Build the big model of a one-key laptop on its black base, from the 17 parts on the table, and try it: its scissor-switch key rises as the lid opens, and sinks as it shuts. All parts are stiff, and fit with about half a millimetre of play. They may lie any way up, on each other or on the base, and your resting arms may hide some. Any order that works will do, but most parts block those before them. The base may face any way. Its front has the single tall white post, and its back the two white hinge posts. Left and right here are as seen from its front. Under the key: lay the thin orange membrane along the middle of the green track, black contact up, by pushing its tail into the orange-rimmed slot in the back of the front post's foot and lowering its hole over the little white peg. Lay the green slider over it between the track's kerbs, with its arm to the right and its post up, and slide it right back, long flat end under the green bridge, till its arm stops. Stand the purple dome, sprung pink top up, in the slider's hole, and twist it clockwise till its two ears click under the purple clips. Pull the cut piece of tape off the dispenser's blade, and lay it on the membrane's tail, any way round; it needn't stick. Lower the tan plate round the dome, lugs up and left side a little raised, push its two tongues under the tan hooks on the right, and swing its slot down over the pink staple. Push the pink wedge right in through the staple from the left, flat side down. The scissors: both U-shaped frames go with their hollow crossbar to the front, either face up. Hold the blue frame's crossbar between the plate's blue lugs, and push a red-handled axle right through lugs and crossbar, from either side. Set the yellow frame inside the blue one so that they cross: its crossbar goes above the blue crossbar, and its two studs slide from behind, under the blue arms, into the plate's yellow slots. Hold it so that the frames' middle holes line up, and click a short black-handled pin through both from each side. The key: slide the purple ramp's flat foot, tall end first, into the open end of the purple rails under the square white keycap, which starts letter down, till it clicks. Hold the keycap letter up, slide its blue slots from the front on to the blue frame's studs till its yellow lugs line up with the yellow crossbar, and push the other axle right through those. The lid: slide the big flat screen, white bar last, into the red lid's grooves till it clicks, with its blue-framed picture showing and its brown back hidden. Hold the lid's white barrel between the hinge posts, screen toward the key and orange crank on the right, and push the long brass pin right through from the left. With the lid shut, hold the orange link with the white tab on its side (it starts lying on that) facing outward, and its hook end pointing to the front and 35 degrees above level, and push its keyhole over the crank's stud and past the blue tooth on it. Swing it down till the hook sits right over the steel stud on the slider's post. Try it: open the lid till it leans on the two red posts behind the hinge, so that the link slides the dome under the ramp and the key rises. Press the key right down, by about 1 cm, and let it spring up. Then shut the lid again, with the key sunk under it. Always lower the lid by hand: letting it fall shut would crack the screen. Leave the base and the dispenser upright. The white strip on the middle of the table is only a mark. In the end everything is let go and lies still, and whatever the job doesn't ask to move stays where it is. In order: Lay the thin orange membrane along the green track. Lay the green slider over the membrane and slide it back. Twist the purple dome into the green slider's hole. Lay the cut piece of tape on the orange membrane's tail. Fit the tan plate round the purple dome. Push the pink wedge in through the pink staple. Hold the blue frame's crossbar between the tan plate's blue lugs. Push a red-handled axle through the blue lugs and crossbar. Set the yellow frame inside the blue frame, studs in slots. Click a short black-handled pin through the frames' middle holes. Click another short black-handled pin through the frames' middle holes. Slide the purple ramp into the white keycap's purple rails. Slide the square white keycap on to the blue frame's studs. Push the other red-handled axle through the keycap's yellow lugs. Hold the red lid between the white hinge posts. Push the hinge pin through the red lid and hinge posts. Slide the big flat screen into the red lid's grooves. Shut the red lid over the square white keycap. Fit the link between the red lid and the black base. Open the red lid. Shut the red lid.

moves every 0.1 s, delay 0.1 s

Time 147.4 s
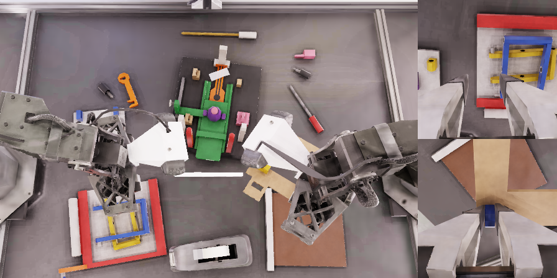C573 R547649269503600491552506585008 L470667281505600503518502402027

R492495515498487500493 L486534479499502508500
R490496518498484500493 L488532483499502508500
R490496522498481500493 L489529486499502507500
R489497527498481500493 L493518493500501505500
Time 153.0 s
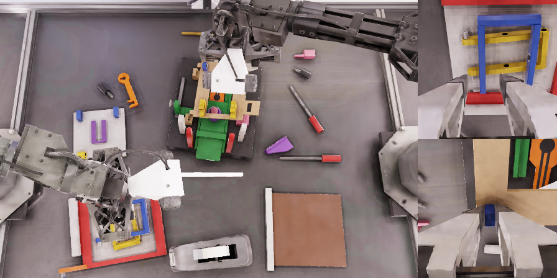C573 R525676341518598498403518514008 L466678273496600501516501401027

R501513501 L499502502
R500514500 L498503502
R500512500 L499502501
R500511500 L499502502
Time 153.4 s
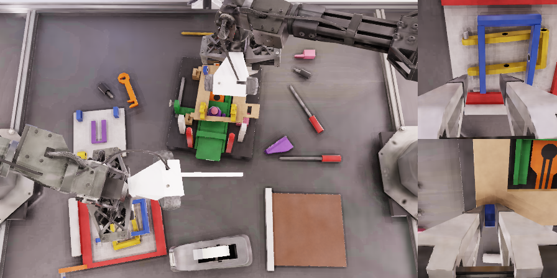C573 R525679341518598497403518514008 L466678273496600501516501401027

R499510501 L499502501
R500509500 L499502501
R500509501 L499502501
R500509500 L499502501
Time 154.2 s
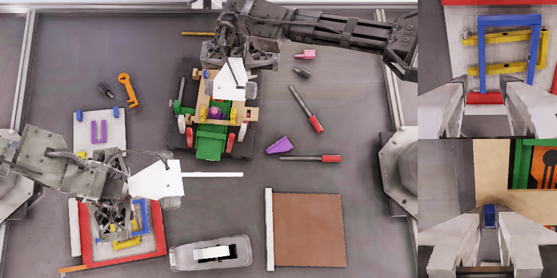C573 R525683341518598497403518514008 L466678273496600501516501401027

R498501500 L499502501
L499502501
R498500501 L499502502
R497499501 L499502501
R498500501 L499502501
R497499501
R498499501
R498500501
R498500501
R498500501
R498500501
R497499501
R497499501
R498500501
R495500501501500501493
R491500502
R491500502502500502493
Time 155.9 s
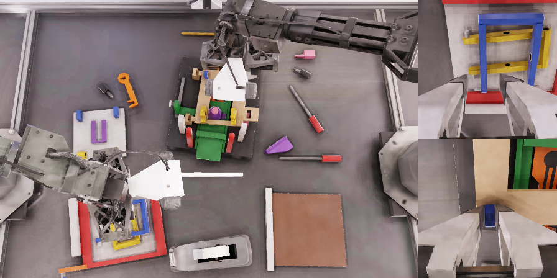C573 R525684341518598497403518514008 L465679274495600501515502401027

R492499502
R493500502
R494500501
R494500501
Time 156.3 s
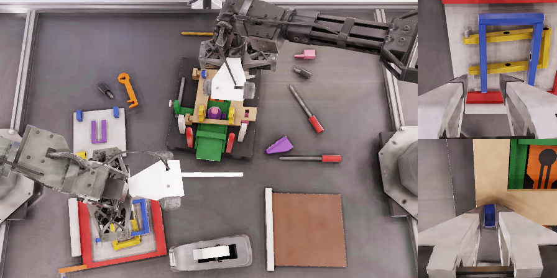C573 R524684341517598498403517514008 L465679274495600501515502401027

R495499500
R495500500
R498500501500501500493
R499500500
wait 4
R496501500
R493502500
R493503500
R493503499
R490503499
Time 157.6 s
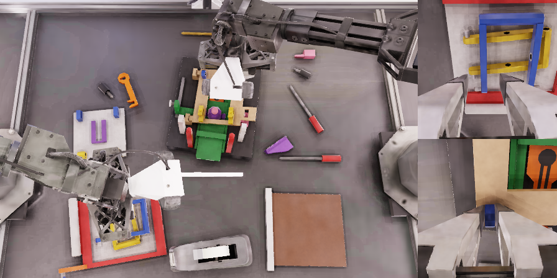C573 R524684341518598497403519515008 L465679274495600501516502401027

R489504498
R489504500
R493502499
R494502499
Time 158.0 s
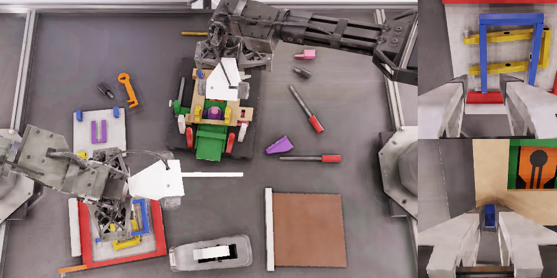C573 R523684341518598497403518515008 L465679274495600501516502401027

R496502500
R498502501
R499503501
R498503500
R498502500
R499502501
R498503500
R498503501
R499503501
R499503501
R498503501
R499503501
R499503501
R498502501
R498502501
R499503501
R498502501
R498502500
R499504501501500505493
R499503503501500509493
R499505503501500510493
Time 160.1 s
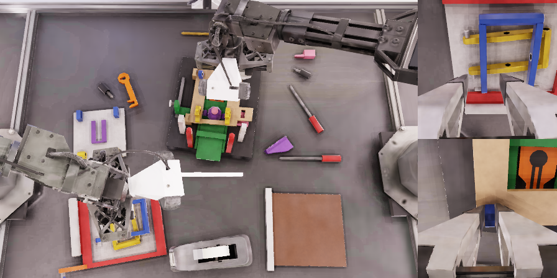C573 R523685341515599497402515515008 L465679274495600501516502401027

R499506502502500510493
R498506502502500510493
R498506502502500509493
R498505502502500509493
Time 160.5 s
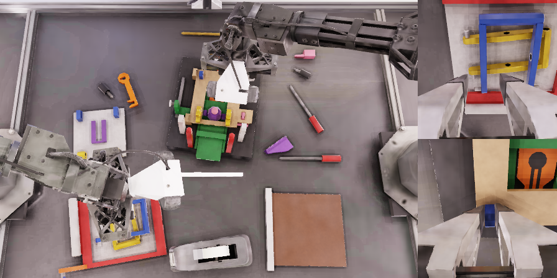C573 R523687341505600499401505515008 L465679274495600501516502401027

R498506503502500509493
R498503503501500506493
R497502503501500503493
R498503502
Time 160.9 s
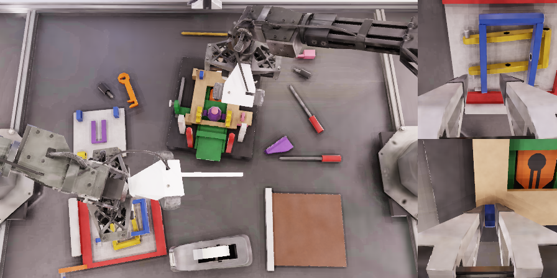C573 R523688341499600499401500515008 L465679274495600501516502401027

R497504501
R497503502
R497503501
R498503501
R497503501
R497503501
R498503501
R498503502
R498503502
R497503501
R497503502
R497503502
R498504501
R497503501
R497503501
R498504501
R497503502
R497502502
R497503501
R497503501501500501514
R497503502501500501511
R498503502501500500508
R500503501
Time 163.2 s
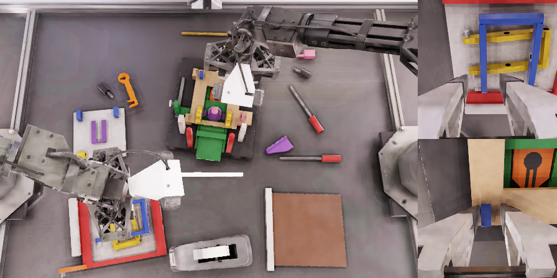C573 R523689342498600500401498515018 L465679274495600501516502401027

hold
hold
hold
hold
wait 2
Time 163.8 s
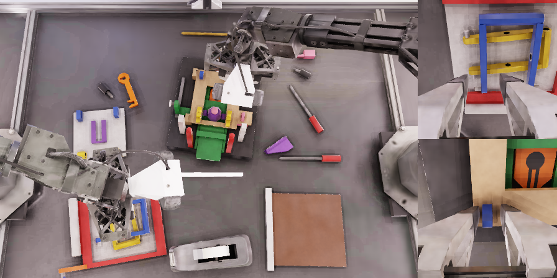C573 R523689342499600501401499515018 L465679274495600501516502401027

hold
hold
R500490499499500500523
R500480498499499500523
R503469495500499500514
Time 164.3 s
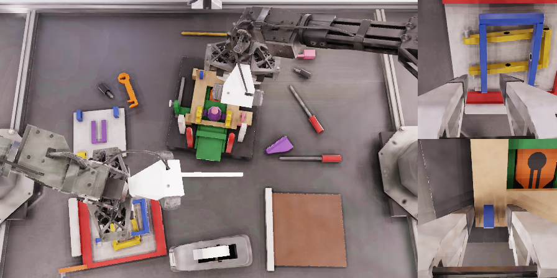C573 R524688341501600499401501516039 L465679274495600501516502401027

R505460494
R508466494501508500500
R508476493501515499500
R512481493501520498500
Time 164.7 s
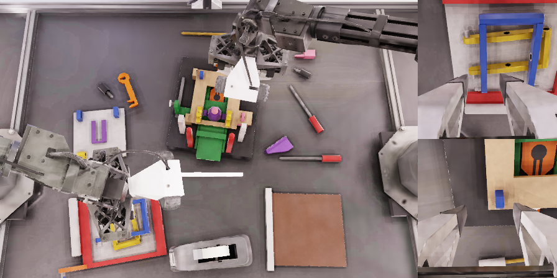C573 R526679340502600500403502525041 L465679274495600501516502401027

R514482491500520498500
R518483490500520498500
R520484488500520497500
R522484489500520497500
